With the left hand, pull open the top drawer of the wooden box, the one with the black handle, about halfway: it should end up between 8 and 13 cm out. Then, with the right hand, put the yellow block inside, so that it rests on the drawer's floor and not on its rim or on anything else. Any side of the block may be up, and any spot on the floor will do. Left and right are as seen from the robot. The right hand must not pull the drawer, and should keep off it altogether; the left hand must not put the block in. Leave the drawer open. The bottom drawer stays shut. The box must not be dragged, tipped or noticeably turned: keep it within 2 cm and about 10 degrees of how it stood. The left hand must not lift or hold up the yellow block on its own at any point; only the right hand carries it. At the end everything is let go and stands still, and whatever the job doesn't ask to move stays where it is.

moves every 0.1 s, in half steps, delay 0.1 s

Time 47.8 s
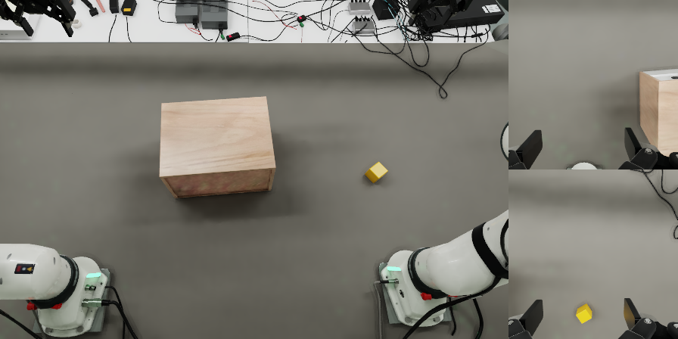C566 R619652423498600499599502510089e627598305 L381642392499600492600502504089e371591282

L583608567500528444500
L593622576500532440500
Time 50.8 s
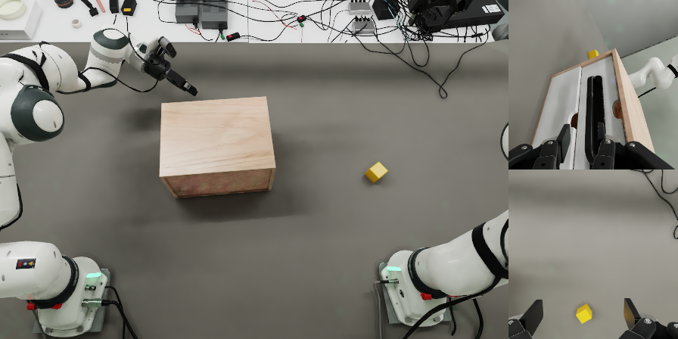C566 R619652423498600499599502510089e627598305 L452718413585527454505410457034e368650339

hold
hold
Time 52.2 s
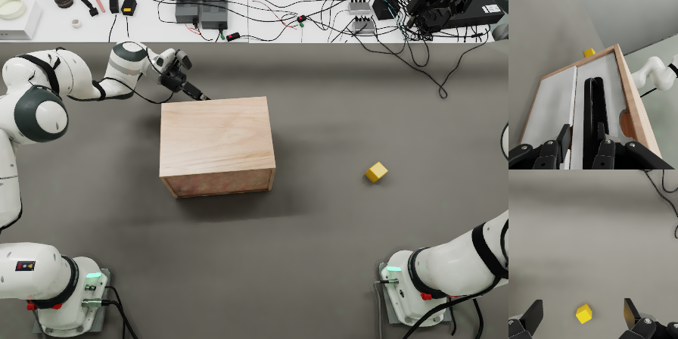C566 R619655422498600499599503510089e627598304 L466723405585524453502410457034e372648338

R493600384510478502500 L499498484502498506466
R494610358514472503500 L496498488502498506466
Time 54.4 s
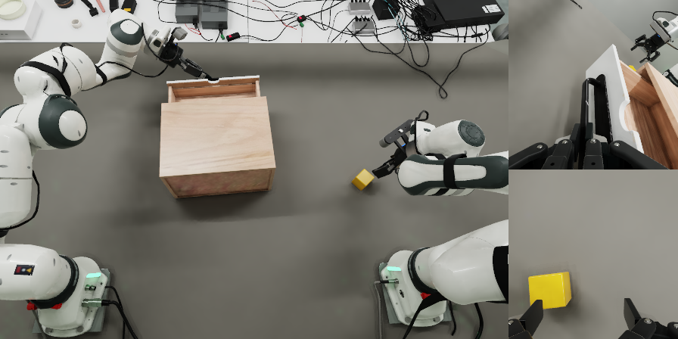C566 R614738356484597519579501561089e642591268 L463722431585544470507435425011e377658340

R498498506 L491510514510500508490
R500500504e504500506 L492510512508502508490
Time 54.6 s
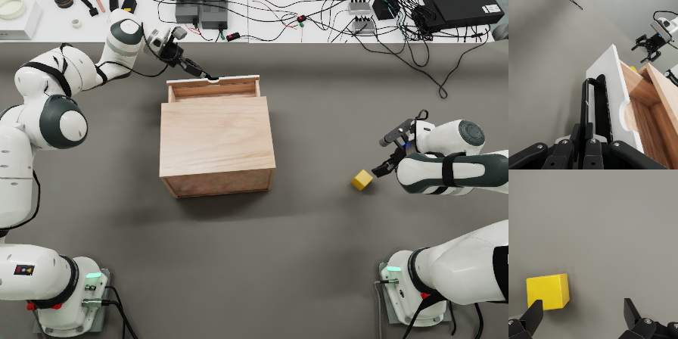C566 R614738356484597520579501561089e642591268 L463722432585544470507435424011e377659340

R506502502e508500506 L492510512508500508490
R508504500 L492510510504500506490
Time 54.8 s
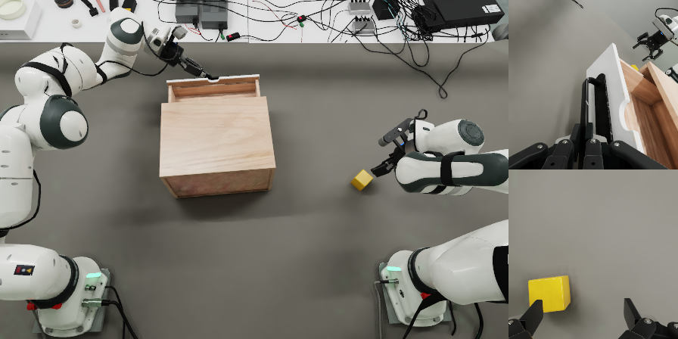C566 R613737357484597520579500562089e642591268 L463722432584546471508437423011e377659340

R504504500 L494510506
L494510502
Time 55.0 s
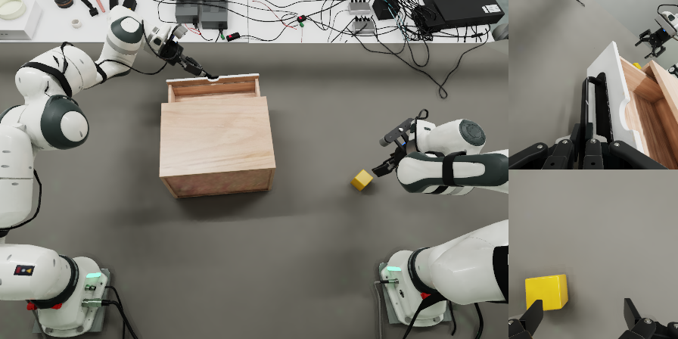C566 R614737357484597520579500562089e642591268 L462722433583548471508438422011e378659340

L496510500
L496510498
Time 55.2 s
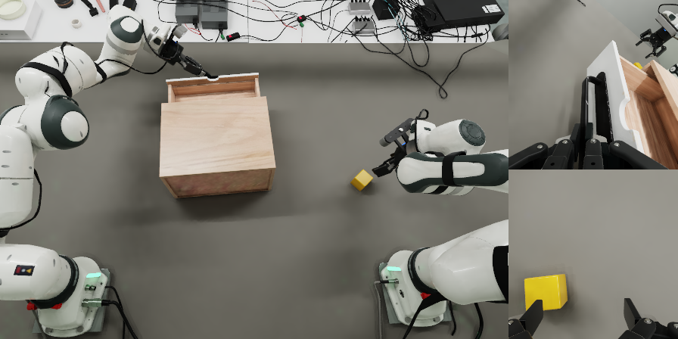C566 R614738357484597520579500562089e642591268 L462722433583548471508439421011e378659340

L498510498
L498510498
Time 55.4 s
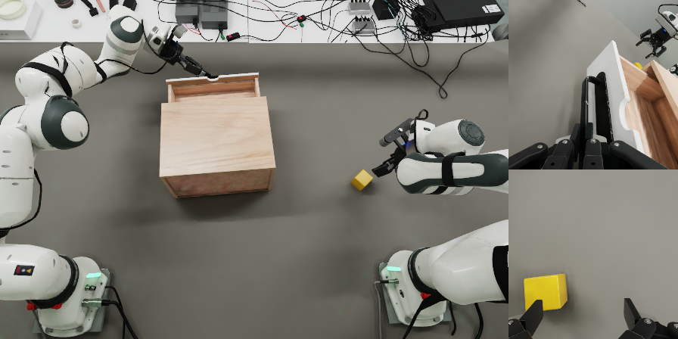C566 R614738357484597520579500561089e642591269 L462722434583548472508439421011e378659340

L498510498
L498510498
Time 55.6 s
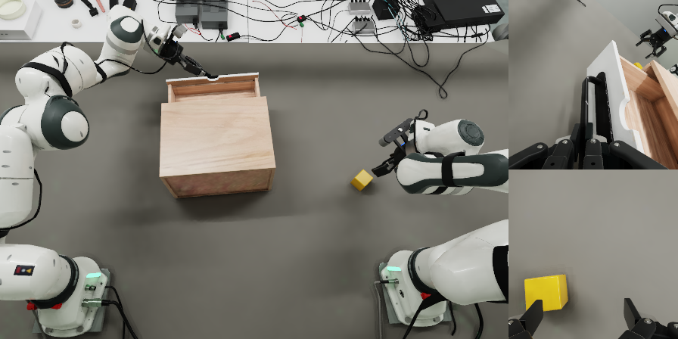C566 R614738357484597520579500561089e642591269 L462722434583548472509439421011e378659340

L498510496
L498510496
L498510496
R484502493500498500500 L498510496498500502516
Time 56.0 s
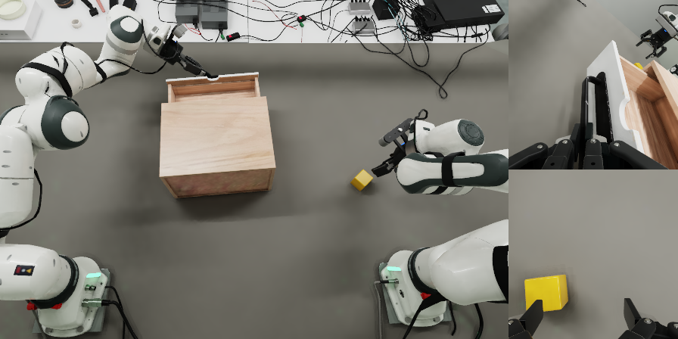C566 R614738357484597520579500561089e642591269 L462722434583548472509439421011e378659340

R466506487500496500500 L496508496498500502516
R439512476500490500500 L496508496498500502516
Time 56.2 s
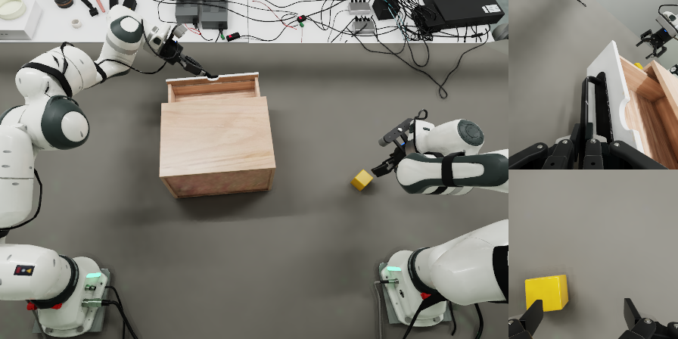C566 R613738357484597520579500562089e642591269 L462723434583548472509439421015e378660340

R417518465500486500500e441496518 L500502496498500500508
R423534465502482498500e444498544 L496478502
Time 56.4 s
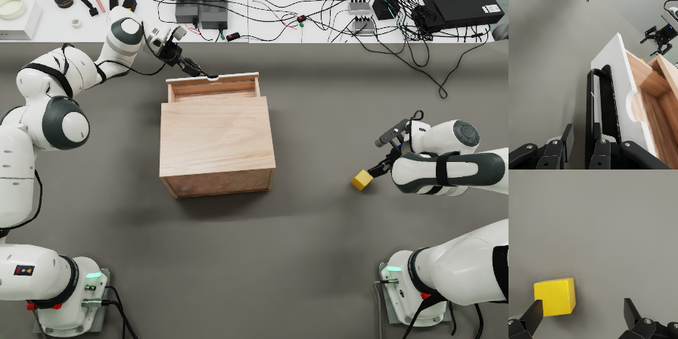C566 R609738355483597519578501562089e640590269 L461725434582550472510439422027e378660340

R441546470500484498500 L484466507504500496500
R469560479500488498500 L455446514508500498500
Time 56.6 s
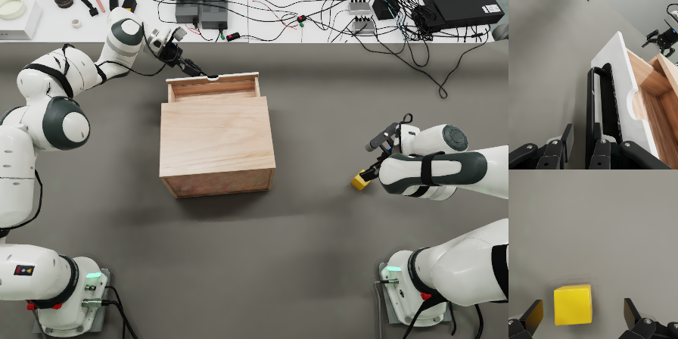C566 R602740353482596519575501566089e636590272 L460726434582550472510439422027e378660340

R488568490500492496500 L427430517510500498500
R502564500500496496500e394518592 L393404514514502499500
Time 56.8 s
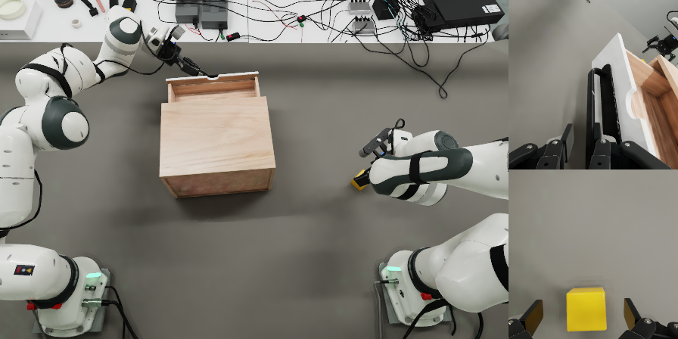C566 R599743350481596519574502567089e634590277 L458724435582550473511440421027e377660340

R506560506500496496500e379522575 L370384503518504499500
R502554508502496496500e382522559 L371382483514506501500
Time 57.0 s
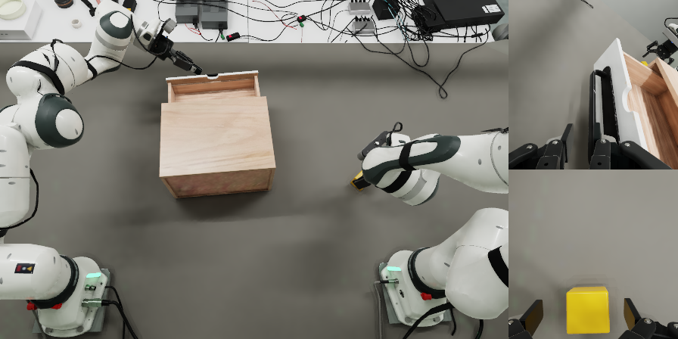C566 R599747350481596518574502568089e630591282 L451719439583551476512443419027e373657340

R498552506e394524550 L383390463512506502500
R490540506e420520537 L416412453506508502500
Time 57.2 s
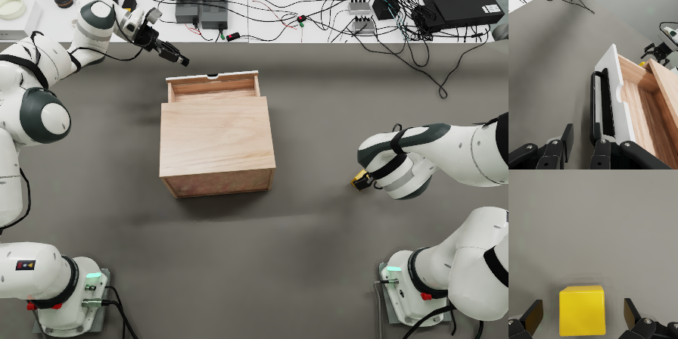C566 R600749350482597519573500568089e623592286 L441711441583551479512446417027e368652339

R490526506 L446434448504508502500
R490510496 L474460451500508500500
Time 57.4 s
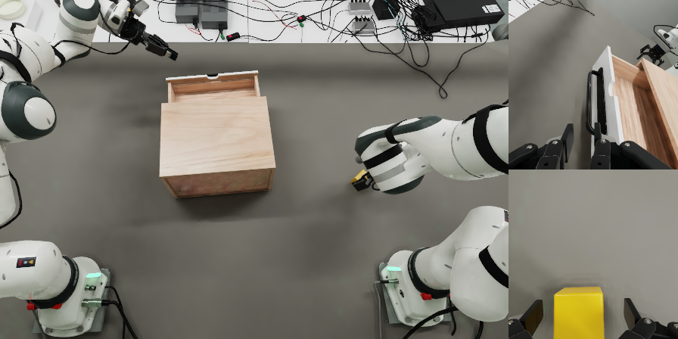C566 R601753351484597519573499568089e618594289 L433705441583552480513448415027e365645337

R491498482 L492478458500508500500
R489494480500500506500 L499486462500508500500
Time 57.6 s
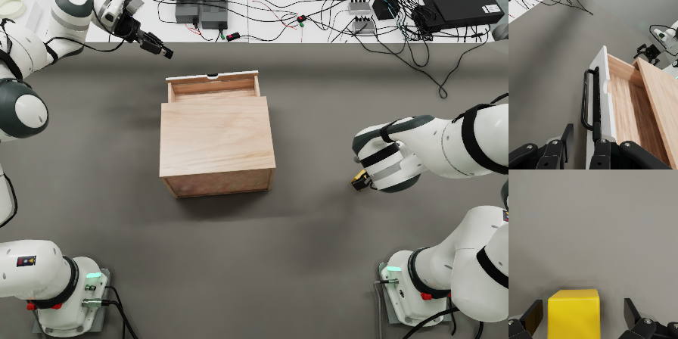C566 R601754352485597519573498569089e615594290 L431703439582553480513448415027e363642336

R491492482500500506500 L501488466500506498500
R489496486500500506460 L499484470500506498500
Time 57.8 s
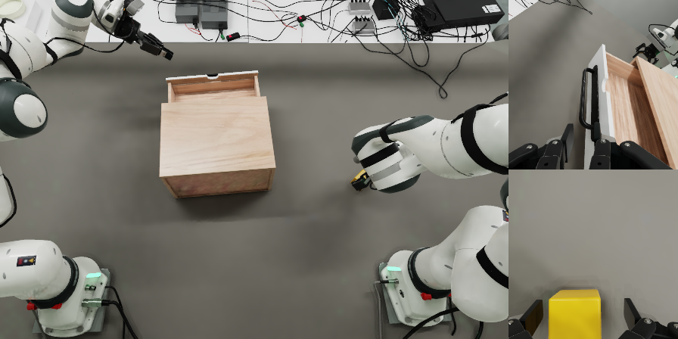C566 R601754352485597519573498569089e615594290 L431703439582553479512448416027e363642336

R488498490500500506460 L499480472
R491498486500500506460 L499480474
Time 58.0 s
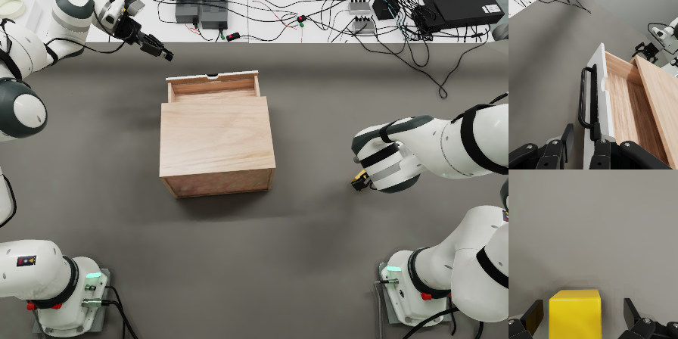C566 R601754352485597519572498569080e615594290 L431703438582553479512448415027e363641336

R493496482500500506460 L499484478
R491496482500500506460 L501494482
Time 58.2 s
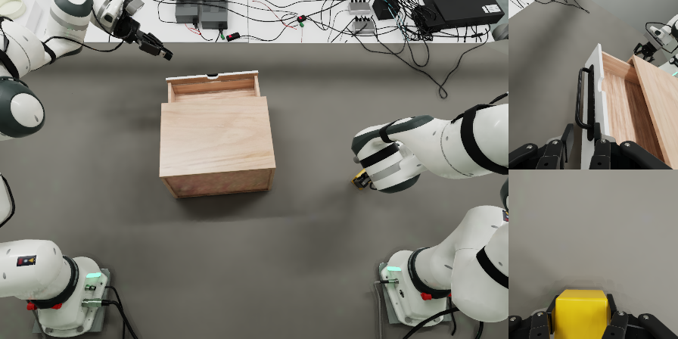C566 R601754352485597519573498569051e615594290 L431701437582553478511449415027e363639335

R491496482500500506460 L502502488
R491496482500500506460 L504506496
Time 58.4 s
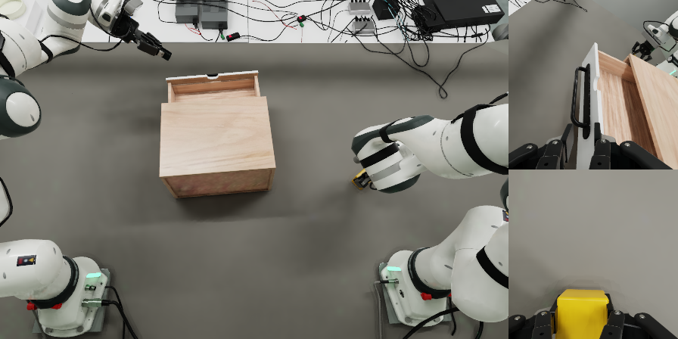C566 R601754352485597519573498569049e615594290 L431700435581554478510449415027e363637334

R491496482500500506460 L506506502
R491496482500498506490 L506502506
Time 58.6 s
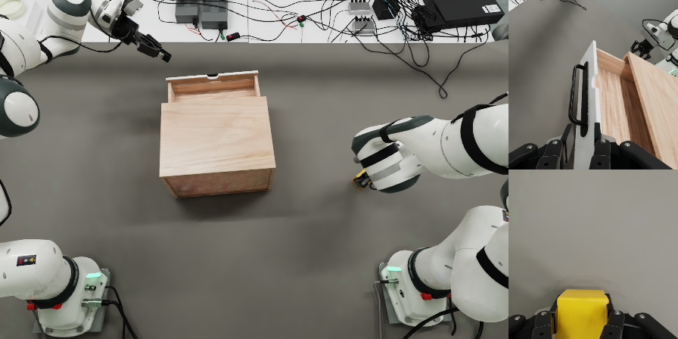C566 R601754352485597519573498568049e615594290 L431701434581554477510448415027e363637334

R493496482500498506490 L506498508
R493496484500498506490 L504498508
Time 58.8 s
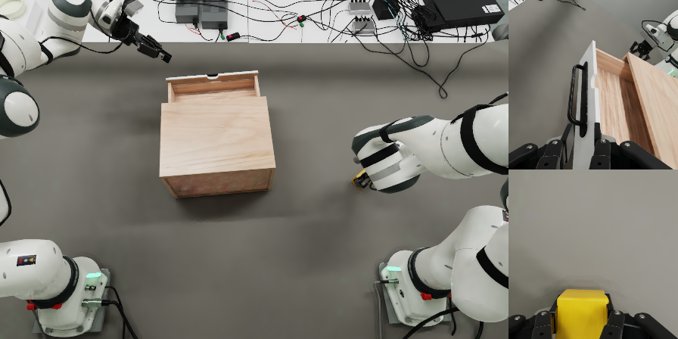C566 R601754351485597519573498568049e615594290 L431701434582553477510448415027e363637334

R493496486500500506490 L504500508
R492496488 L502500508
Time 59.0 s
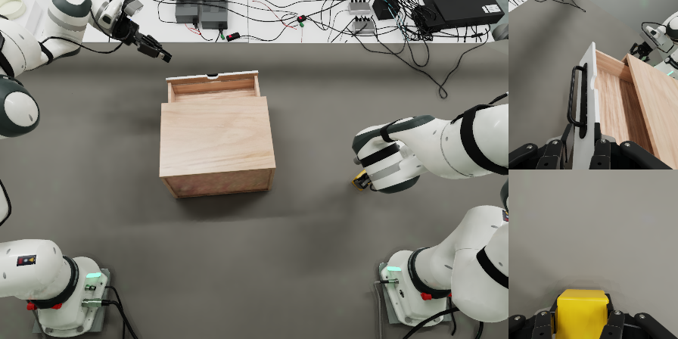C566 R601754351485597519573498569049e615594290 L431701434582552477510448415027e363637334

R492496492 L502502508
R494496494 L502502508
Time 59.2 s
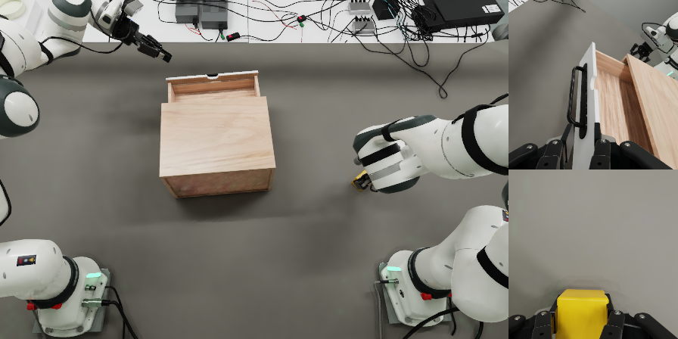C566 R600754350484597519573499568049e615594289 L431701434582552477510448415027e363637334

R496496496 L502502508
L502502508
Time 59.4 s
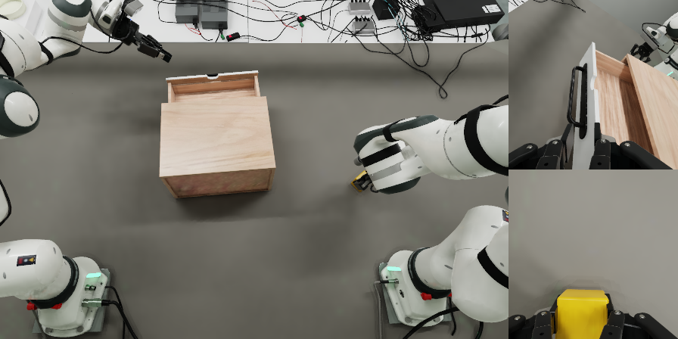C566 R600753349483597519573500569049e616594289 L431701434582552477510448415027e363637334

L502502508
R502500504 L502502506
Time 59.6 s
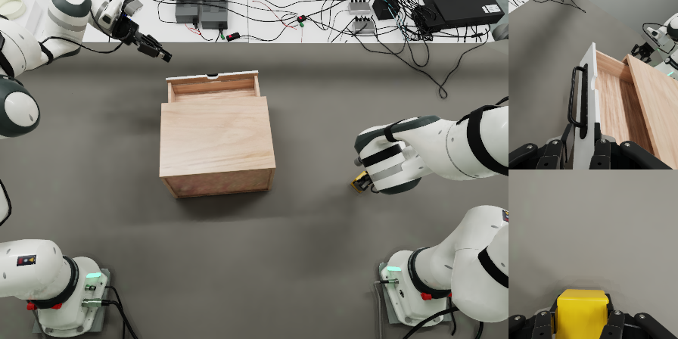C566 R600753349482597519573500569049e617594289 L431701434582552477510448415027e363637334

R502500504 L502500504
R502500504 L504500502
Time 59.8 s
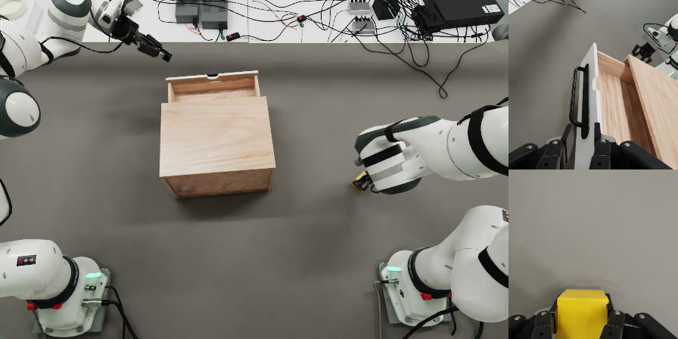C566 R599753349482597519573500569049e617594289 L431701435582552478510448415027e363638334

R502500504 L504498500
R502500504 L504498498
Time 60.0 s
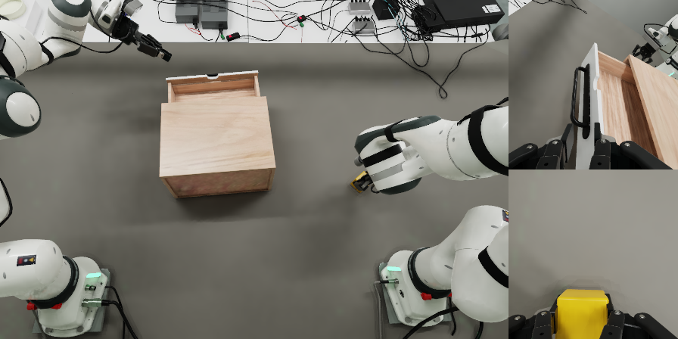C566 R599753349482597519573500569049e617594289 L431701435582552478510448415027e363638334

R502500504 L504498496
R502500504 L502500496
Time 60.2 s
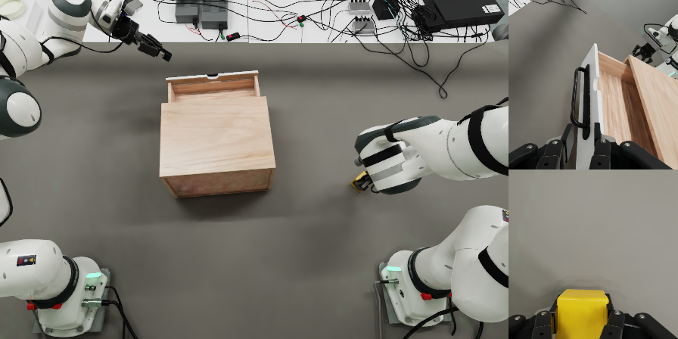C566 R599753349482597519573500569049e617594289 L431701435582552478510448415027e363638334

R502500504
R502500504
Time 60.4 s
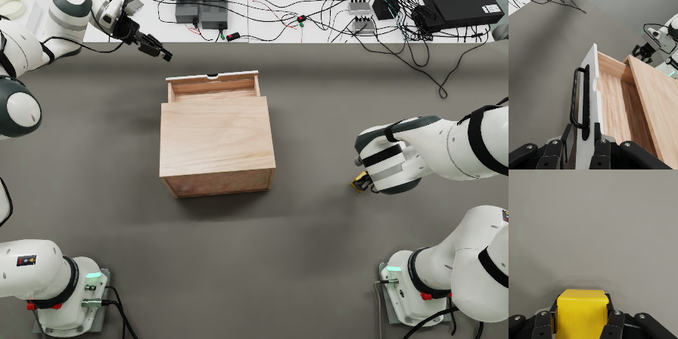C566 R599753349482597519573500569049e617594289 L431701435582552478510448415027e363638334

R502500504
R502482504
R502464504
R496420506
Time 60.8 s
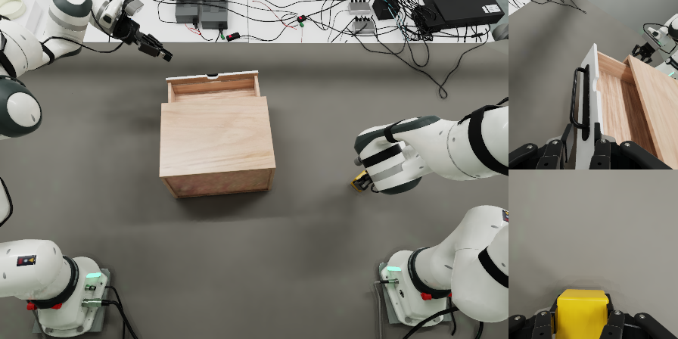C566 R600753350483597518572499570049e618593288 L431701435582552478510448415027e363638334

R488382498500506504490
R470348505502512506490e593484267
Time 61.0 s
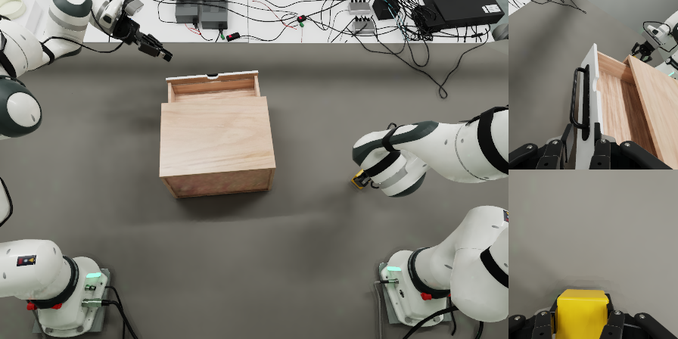C566 R599750351484597517571500570049e621592287 L431701435582552478510448415027e363638334

R459316518504516502490e566496238
R444306542504524496490e528502259
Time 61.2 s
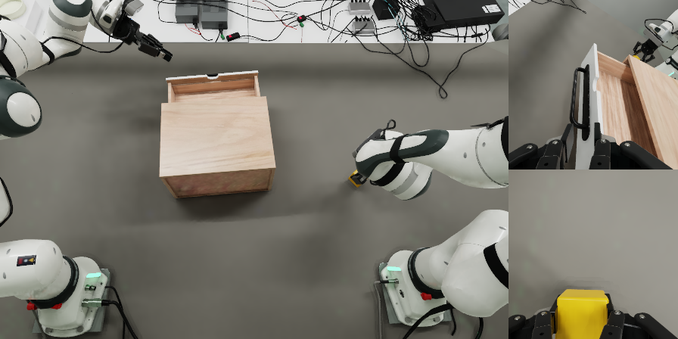C566 R594745352479596516571504570049e628591281 L431701435582552478510448415027e363638334

R436306560504530490490e490510299
R419336575503534484490e455510378
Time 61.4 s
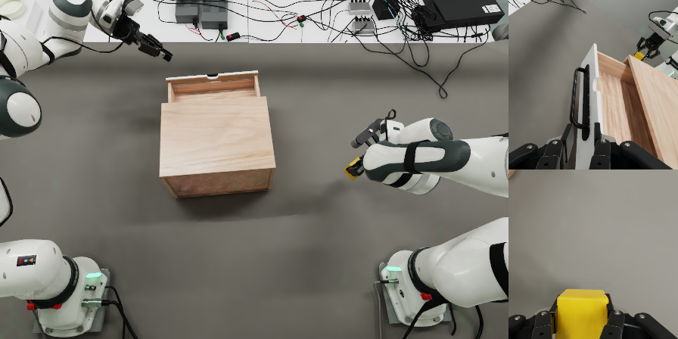C566 R588733356476595517573506568049e631590269 L431701435582552478510448415027e363638334

R392374588501536486490e435506467
R366416595496534494490
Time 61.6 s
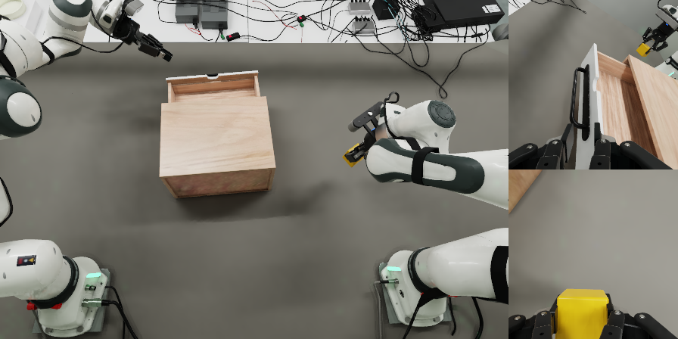C566 R583719362481596522579501562049e629591257 L431701435582552478510448415027e363638334

R350452598490532500490
R342472604486532503490
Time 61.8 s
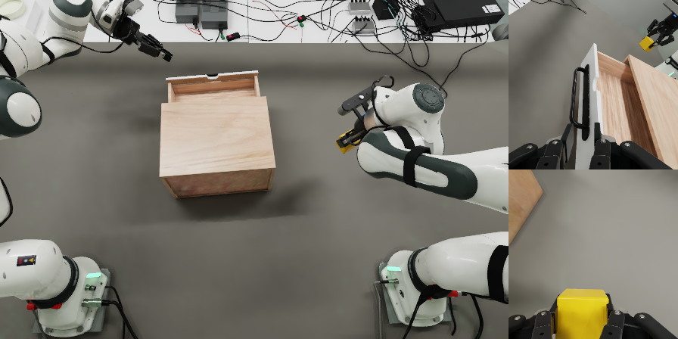C566 R574709368485595527583498555049e625592256 L431701435582552477510448415027e363638334

R336480610486532505490
R327482611484532509490
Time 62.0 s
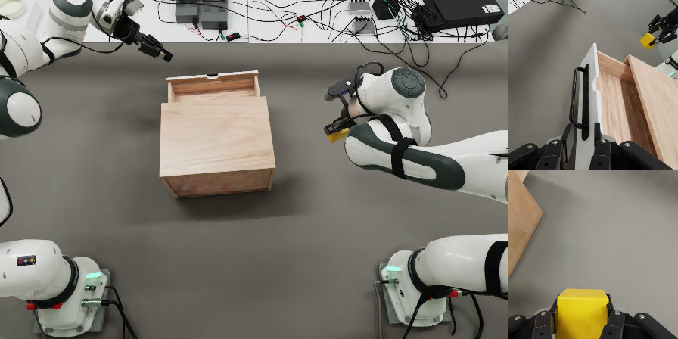C566 R564705375488595528587497548049e622591262 L431701435582552477510448415027e363638334

R323478611484532511490
R321474611483532513490
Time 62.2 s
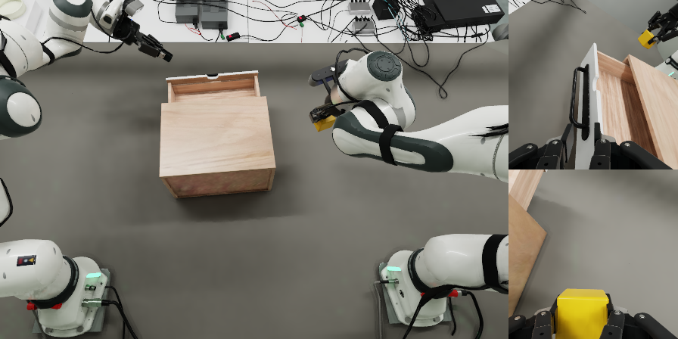C566 R554701383490595529591497542049e620591273 L431701435582552477510448415027e363638334

R319472611485532513490
R318474609485530513490
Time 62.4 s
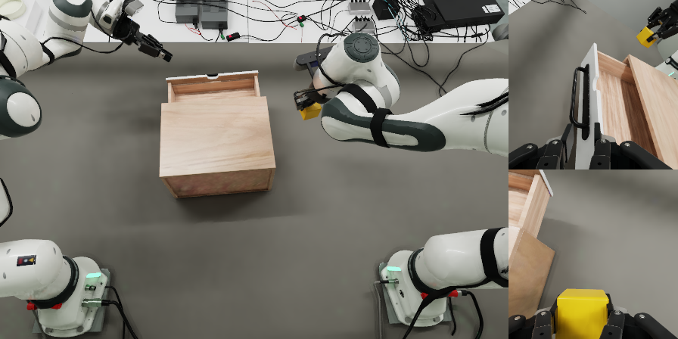C566 R543697391490595529594499535049e620593285 L431701435582552477510448415027e363638334

R310478605485530513490
R304490596486528511490
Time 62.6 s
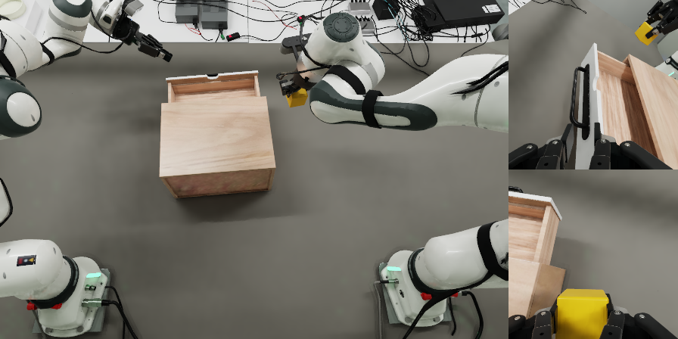C566 R532692398490595529596502528049e618596297 L431701435582552477510448415027e363638334

R300502594486526509490
R299520582488524508490
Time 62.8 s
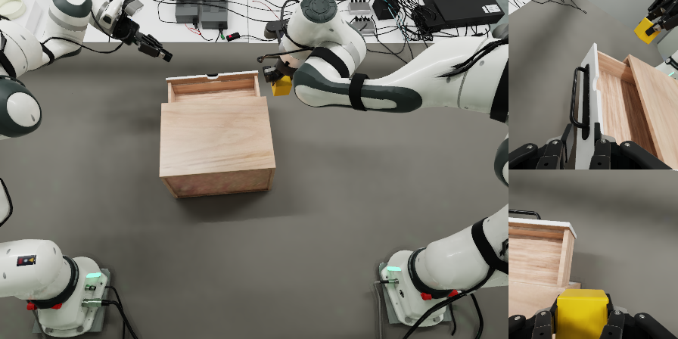C566 R520688405489595528597504523049e614601307 L431701435582552477510448415027e363638334

R301536574488522506490
R326558559490518504490
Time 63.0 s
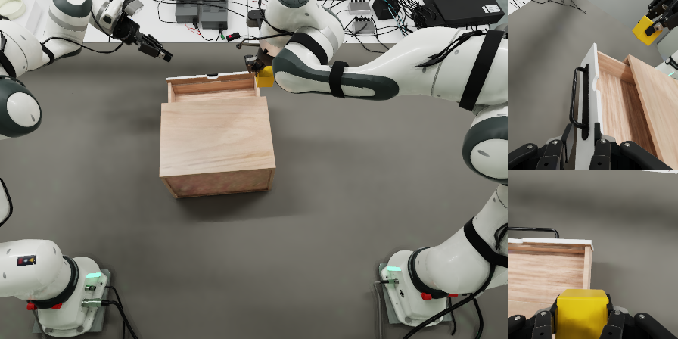C566 R507687410489595528598506518049e607609316 L431701435582552477510448415027e363638334

R352572548492514504490
R390600538492510502490
